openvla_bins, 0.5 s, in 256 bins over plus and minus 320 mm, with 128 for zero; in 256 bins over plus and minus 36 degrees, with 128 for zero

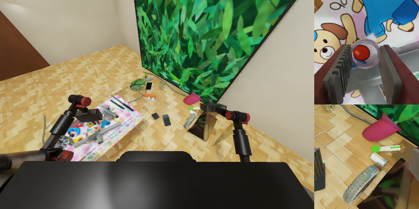R 401 -2 829, 2 -21 98, 100 1 -2, 70. L -481 149 796, -3 61 79, 98 -12 13, 22. Base. Camera 811, 1 -61 -79

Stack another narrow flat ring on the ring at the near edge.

128 128 128 128 128 128 255 165 166 107 131 107 98 38 128 128 128
